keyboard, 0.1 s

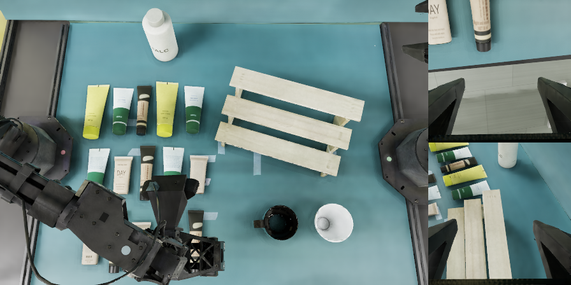R 257 374 258, -79 50 35, 41 0 91, 62. L -62 618 -41, 17 98 -7, 99 -17 0, 62. Camera 778, -3 96 27, 100 3 0

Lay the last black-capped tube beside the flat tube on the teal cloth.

esc
